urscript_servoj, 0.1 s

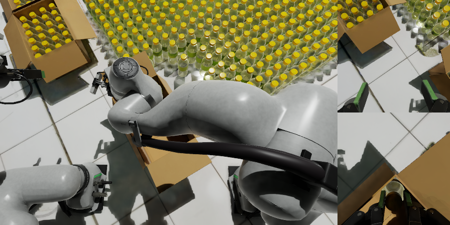R joints 59 19 0 -117 13 152 -28, 336 197 180, 7 31 -95, 98 -19 1, 34. L joints 5 -63 7 -161 2 127 10, 349 446 403, 48 1 -88, 1 -100 0, 91. Camera 59 -45 929, 28 4 -96, 1 -100 -4
servoj([1.0285, 0.3242, 0.0064, -2.0349, 0.2265, 2.6611, -0.4960]) # right
rq_move(159) # right
servoj([0.0812, -1.0988, 0.1187, -2.8059, 0.0436, 2.2115, 0.1718]) # left
rq_move(0) # left

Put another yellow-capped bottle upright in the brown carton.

servoj([1.0313, 0.2289, -0.0151, -2.0288, 0.1951, 2.5428, -0.4641]) # right
rq_move(87) # right
